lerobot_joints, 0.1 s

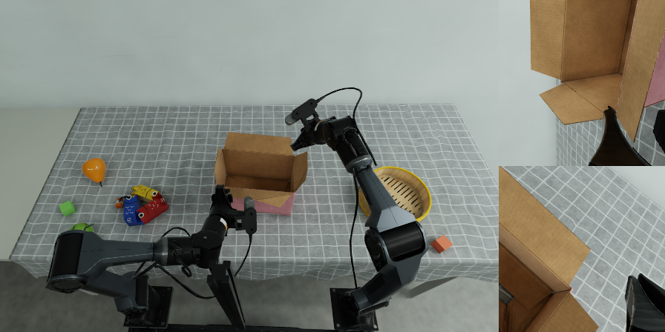R joints 18 96 -95 -3 52 -20, 431 -160 268, 66 16 -73, 50 -82 28, 0. L joints -78 77 -51 65 66 -15, 238 71 210, 84 -4 -53, -54 -2 -84, 33. Camera -154 -21 939, 57 3 -82, 2 -100 -2
{"right_j1.pos": 17.7, "right_j2.pos": 95.7, "right_j3.pos": -94.9, "right_j4.pos": -3.1, "right_j5.pos": 52.5, "right_j6.pos": -19.6, "right_grip.pos": 0, "left_j1.pos": -77.9, "left_j2.pos": 76.5, "left_j3.pos": -51.2, "left_j4.pos": 65.0, "left_j5.pos": 66.1, "left_j6.pos": -15.3, "left_grip.pos": 33}

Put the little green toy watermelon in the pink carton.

{"right_j1.pos": 12.9, "right_j2.pos": 92.2, "right_j3.pos": -90.2, "right_j4.pos": -4.1, "right_j5.pos": 51.2, "right_j6.pos": -17.0, "right_grip.pos": 0, "left_j1.pos": -73.3, "left_j2.pos": 71.3, "left_j3.pos": -50.4, "left_j4.pos": 60.6, "left_j5.pos": 65.6, "left_j6.pos": -14.1, "left_grip.pos": 34}
